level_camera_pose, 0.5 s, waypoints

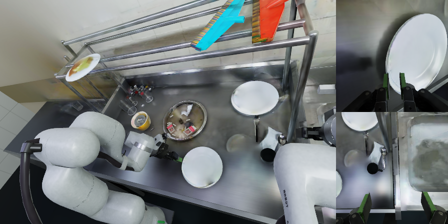R 256 557 278, 15 88 46, 95 0 -30, 88. L -313 913 470, 53 84 -8, 78 -53 -32, 22. Camera 959, -29 69 66, 92 39 0
R564639319515588546595500470088 L422728368553584492578447468022

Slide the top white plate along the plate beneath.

L424735367552585490579448467022
